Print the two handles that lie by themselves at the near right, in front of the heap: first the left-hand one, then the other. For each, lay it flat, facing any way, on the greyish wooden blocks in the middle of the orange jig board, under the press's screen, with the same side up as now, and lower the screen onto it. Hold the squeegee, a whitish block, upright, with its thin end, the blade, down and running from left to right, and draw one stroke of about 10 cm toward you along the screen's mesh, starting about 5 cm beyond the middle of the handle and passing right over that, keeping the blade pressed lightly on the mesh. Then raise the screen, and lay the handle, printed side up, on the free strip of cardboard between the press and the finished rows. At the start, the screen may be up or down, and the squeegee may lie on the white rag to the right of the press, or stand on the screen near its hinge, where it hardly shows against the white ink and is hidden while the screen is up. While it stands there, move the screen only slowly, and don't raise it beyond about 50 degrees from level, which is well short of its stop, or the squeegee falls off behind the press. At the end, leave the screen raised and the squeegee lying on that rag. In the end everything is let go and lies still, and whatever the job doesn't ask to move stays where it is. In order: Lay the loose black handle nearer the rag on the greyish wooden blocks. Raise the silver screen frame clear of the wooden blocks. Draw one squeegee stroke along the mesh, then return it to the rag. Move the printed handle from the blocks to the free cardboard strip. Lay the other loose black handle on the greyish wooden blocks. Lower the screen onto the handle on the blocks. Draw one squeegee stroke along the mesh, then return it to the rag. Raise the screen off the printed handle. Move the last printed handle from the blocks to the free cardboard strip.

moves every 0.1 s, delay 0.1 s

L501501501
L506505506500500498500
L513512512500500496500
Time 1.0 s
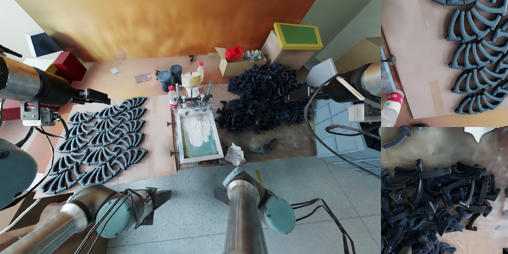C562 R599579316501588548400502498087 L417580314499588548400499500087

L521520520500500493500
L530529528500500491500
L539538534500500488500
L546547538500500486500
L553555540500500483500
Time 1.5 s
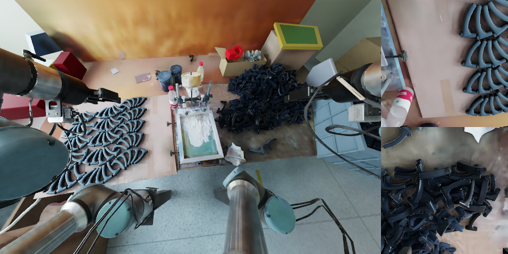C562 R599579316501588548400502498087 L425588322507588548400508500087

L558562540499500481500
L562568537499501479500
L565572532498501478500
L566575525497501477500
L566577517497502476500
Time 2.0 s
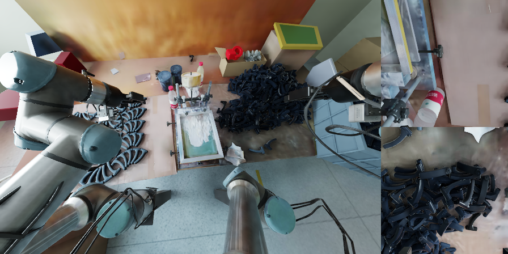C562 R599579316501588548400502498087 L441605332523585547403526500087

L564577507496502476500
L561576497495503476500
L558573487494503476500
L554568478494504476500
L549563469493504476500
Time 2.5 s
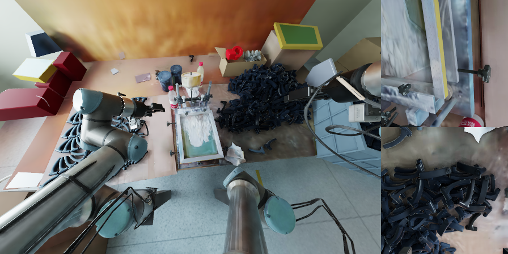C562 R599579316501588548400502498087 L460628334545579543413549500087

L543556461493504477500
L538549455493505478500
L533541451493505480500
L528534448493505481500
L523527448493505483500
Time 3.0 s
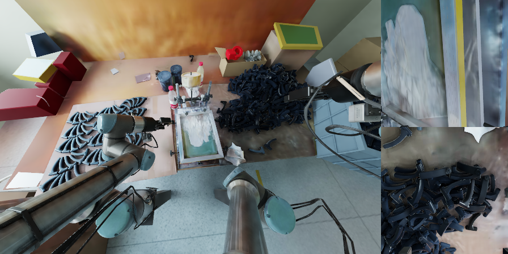C562 R599579316501588548400502498087 L473645323564569535427568500087

L519521450493505485500
L515515453494505487500
L511511459495504489500
L508507466496503492500
L506504475497502494500
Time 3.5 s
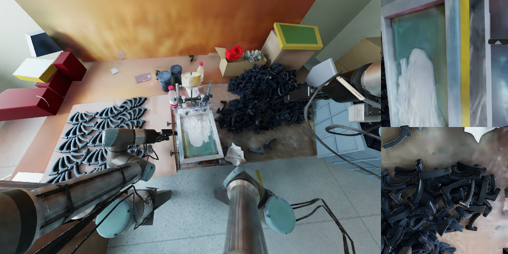C562 R599579316501588548400502498087 L478651309575560527438578498087

L504502484498502496500
L502501491
L501501495
L500501498
L500500499
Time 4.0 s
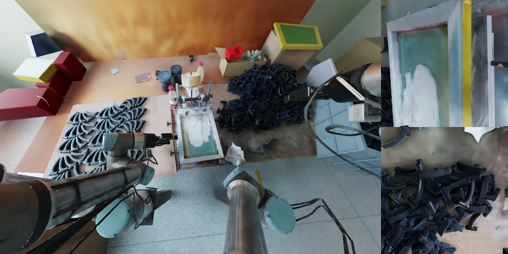C562 R599579316501588548400502498087 L479652304578558524441581497087

hold
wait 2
R502503501499501501500
R508513503498505504500
R518528505495512509500
R529547507491519515500
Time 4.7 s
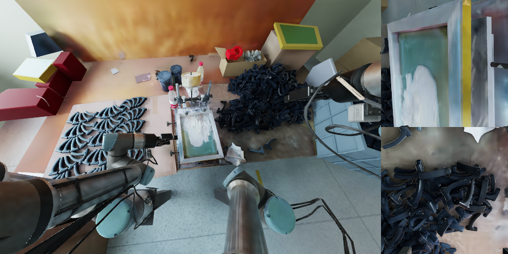C562 R600580316500588548400500500087 L479652304578557524441581498087

R539566507488527521500
R547584505484535527500
R552600501481542531500
R552613494477548534500
R549622486475552536500
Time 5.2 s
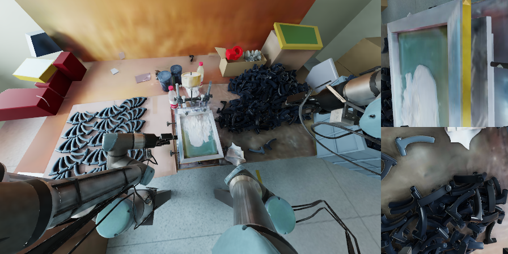C562 R612600318492593537406481529087 L479652304578557524441581497087

R536596486480541528500
R531599480478543529500
R524600474476545530500
R519607467473549532500
R511610461470551534500
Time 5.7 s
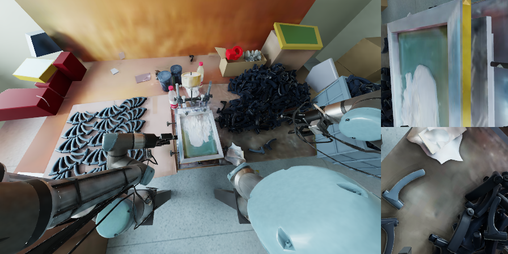C562 R624632313475594523441467573087 L479652304578557524441581497087

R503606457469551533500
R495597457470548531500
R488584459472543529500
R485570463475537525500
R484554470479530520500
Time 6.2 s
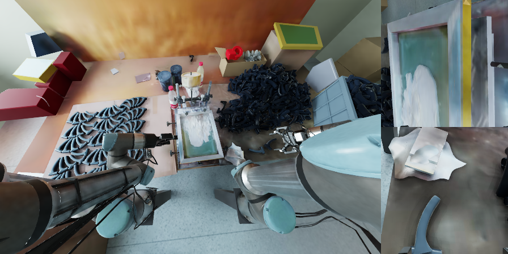C562 R624664300451586513500485599087 L479652304578557524441581498087

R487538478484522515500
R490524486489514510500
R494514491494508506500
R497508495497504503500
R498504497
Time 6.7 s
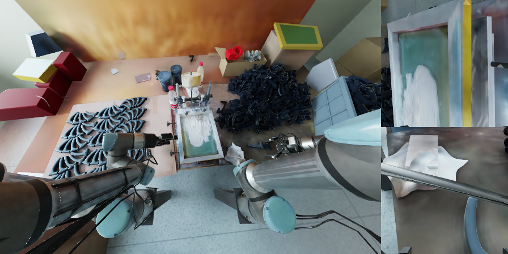C562 R621673295443581512518499598087 L479652304578557524441581498087

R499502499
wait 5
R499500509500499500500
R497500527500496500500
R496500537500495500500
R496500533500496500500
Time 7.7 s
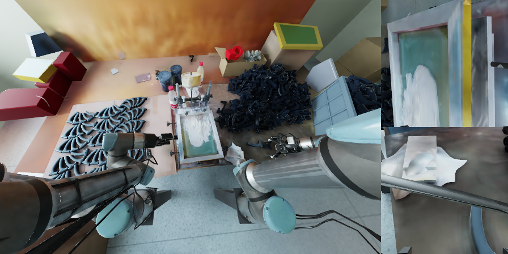C562 R621674297442581511519500598087 L479652304578557524441581498087

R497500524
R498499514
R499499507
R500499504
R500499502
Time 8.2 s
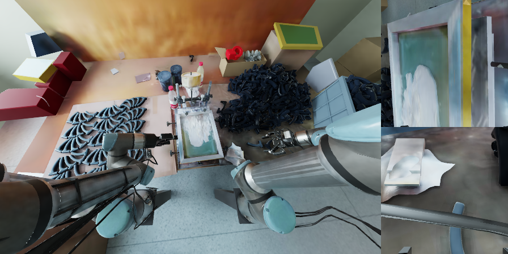C562 R620674303442581509516500599087 L479652304578557524441581498087

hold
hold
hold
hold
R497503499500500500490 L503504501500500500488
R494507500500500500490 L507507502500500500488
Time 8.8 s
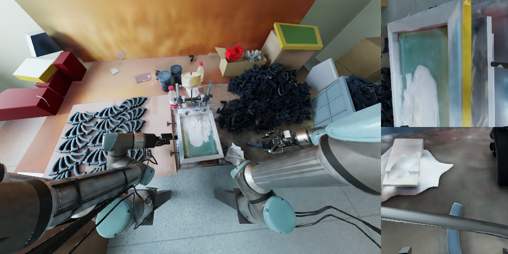C562 R620674304442581509516500599087 L479652304578557524441581497087

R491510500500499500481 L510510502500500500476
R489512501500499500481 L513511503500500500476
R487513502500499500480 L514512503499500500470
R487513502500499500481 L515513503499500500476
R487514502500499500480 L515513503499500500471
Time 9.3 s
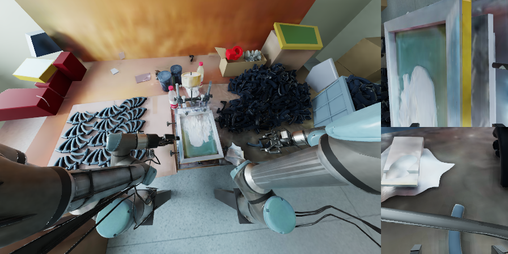C562 R617676304442581509515500599069 L482655304578558524441581497067

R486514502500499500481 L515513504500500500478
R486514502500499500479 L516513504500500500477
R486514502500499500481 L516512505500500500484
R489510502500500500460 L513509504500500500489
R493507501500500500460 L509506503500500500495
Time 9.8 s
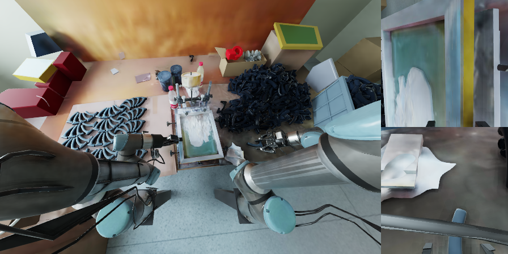C562 R614680305442581509514500599045 L487658306578558524441581497040

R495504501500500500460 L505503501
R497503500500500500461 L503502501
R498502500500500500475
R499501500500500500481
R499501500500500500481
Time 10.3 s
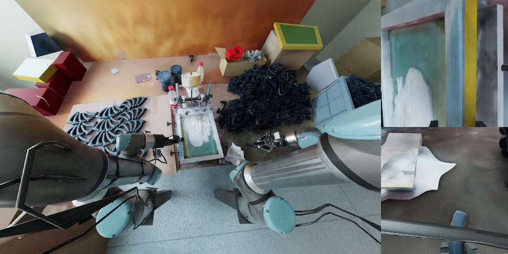C562 R612682305442581509514500599018 L488660306578558524441581497036

R499501500500500500481
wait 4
R499495500
R499489500
R499483500
R500481500
R499483499 L500496499498499499500
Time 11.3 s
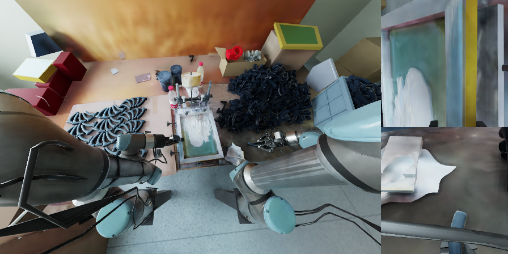C562 R612679305442581509514500599018 L489660306578558524441581497036

R498486498 L500493498495499499500
R496487496 L500487497494497497500
R495487494 L500481497493496495500
R492484491 L500474497493494492500
R490482488 L500468498492492490500
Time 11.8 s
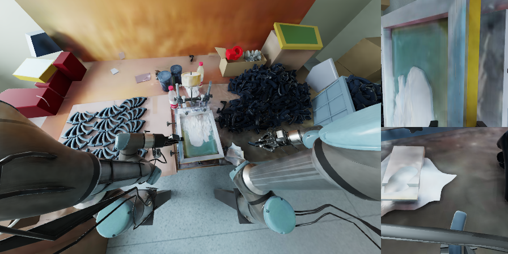C562 R611675304442581509514500599018 L488657305579557523443582491036

R488478485500501500490 L499461499490489488500
R486475483 L499455500489486486500
R485473482 L498451502487484486500
R484472481 L498448505486483485500
R483471481499501500490 L498447507486481486500
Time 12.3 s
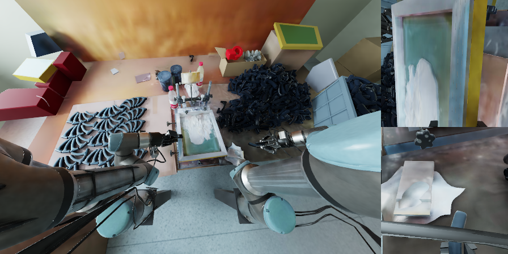C562 R608668300442581509515499599018 L488646305582550527455586477036

R483471481 L498447510485481487500
R483470481 L498448513484481491500
R483470480500501500490 L499449515483482495500
R483470480 L498450517482484499500
R483471480500502500490 L498450519482485502500
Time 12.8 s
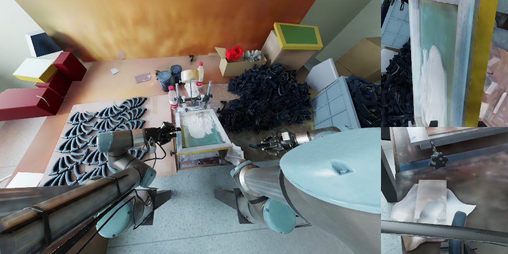C562 R603659295442581509516500599018 L487631309581547535471585455036

R483471481 L497451521481486505500
R483471481 L497452523481486506500
R483471481 L496454525481487507500
R483471481 L496455527481488508500
R485472482500501500490 L496459527482490507500
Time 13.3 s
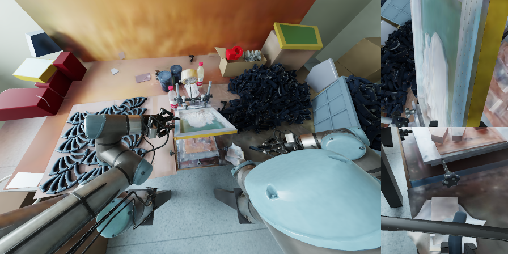C562 R598650289442581510518500598018 L486617315573557536475572436036

R486474483 L496462526482492506500
R488477485 L497468524484495504500
R489480487 L497472522486497502500
R492484490 L498479518488498500500
R493487492 L499483515490499499500
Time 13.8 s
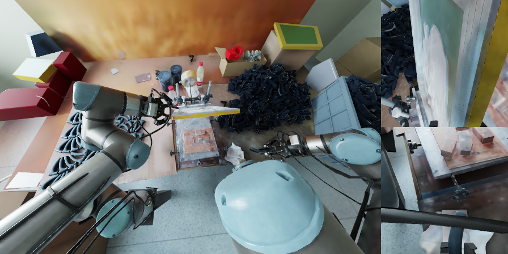C562 R593642284442581511519500598018 L485606323567568530477557421036

R496492495 L499489510493499499500
R497495497 L500493507496500500500
R499497498 L500496504
L501498503
L501499502
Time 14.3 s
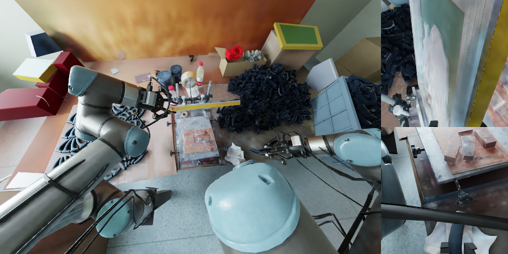C562 R592641282442581511519500598018 L485603326567569526477553418036

hold
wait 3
R499501502
R497505507499501499490
R493509515499501498490
R487515524498501496490
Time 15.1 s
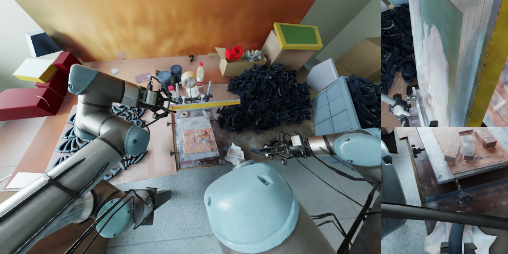C562 R592640283443581511519500598018 L485603326567570526477553418036

R478520534498502495490
R468523542498502494490
R455525549498502494490
R441526553499502494490
R426525553500501496490
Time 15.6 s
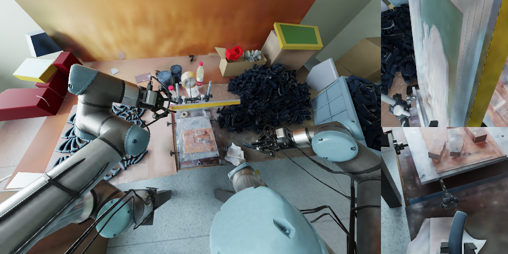C562 R586646293448585510520501598018 L485603326567570526477553418036

R411523550501501498490
R398520542502501500490
R389516532502500502490
R384513520502500504490
R384509508502499506490
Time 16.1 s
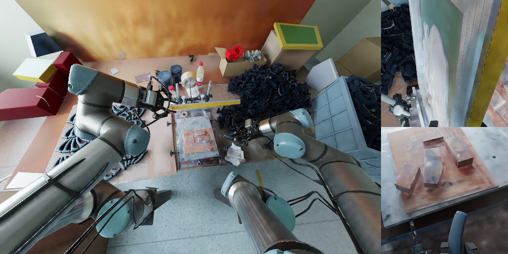C562 R560653308450586511521499598018 L485603326567570526477553418036

R390506497501498507490
R401504490501498508490
R418502486500498507490
R439501486500498506490
R460501489499499504490
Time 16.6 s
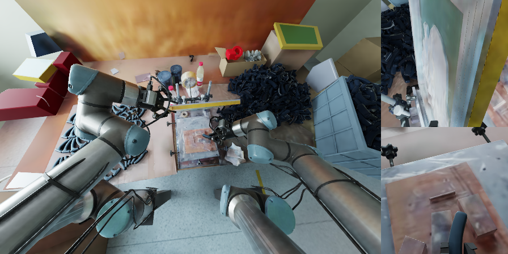C562 R529654309445582512520499598018 L485603326567570526477553418036

R477501492
R488501495
R494501497
R497501498
R498501499
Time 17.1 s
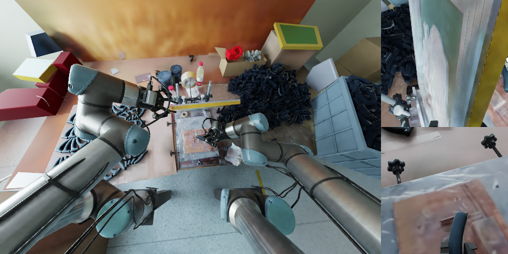C562 R522654307442581511519500598018 L485603326567570526477553418036

hold
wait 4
R500503500
R500507500
R500511501
R500513501501499500490
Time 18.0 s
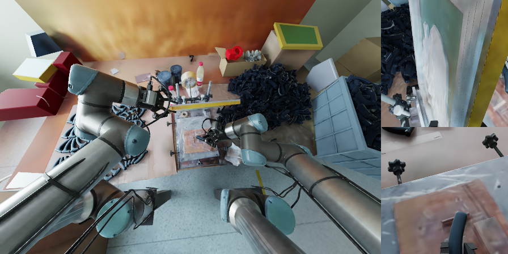C562 R521655307442581511519500598018 L485603326567570526477553418036

R501515501
R501515501
R501512501500499500522
R501508501500499500522
R500504500500499500522
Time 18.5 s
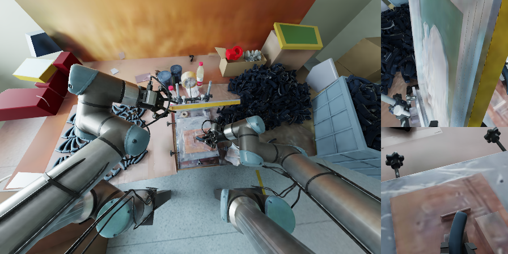C562 R521659307442581511518500598018 L485603326567570526477553418036

R500502500500499500522
R501501500500500500515
hold
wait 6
R507482499500500500505
R515464497500500500505
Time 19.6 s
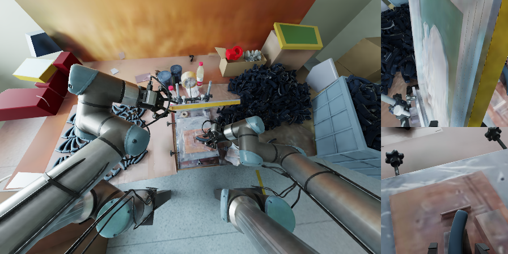C562 R522660307442581511518500598040 L485603326567570526477553418036

R532454495500500500518
R546449492500500500517
R557449489500500500525
R564450487500500500525
R567451486500500500526
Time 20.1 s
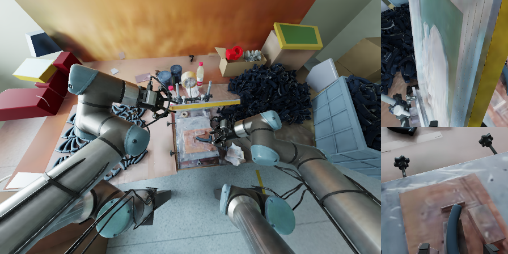C562 R532648305442581511518500598057 L485603326567570526477553418036

R569451486500500500524
R552463489500500500514
R535474492500500500512
R520485495
R510492497
